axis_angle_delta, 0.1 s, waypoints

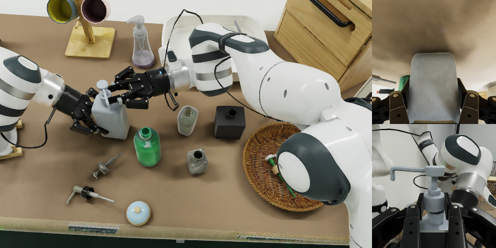R 473 199 187, -46 88 9, 89 46 2, 33. L 473 222 44, -12 -77 -63, 99 -16 0, 62. Camera -3 1 851, 52 -1 -86, 4 -100 4

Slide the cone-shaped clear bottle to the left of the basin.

right position: 0.2 0.2 -2.0; rotation: -0.39 0.92 -0.04 0.9; gripper: 0.0
left position: 0.0 -0.1 0.0; rotation: -0.50 0.56 0.66 0.4; gripper: 2.2
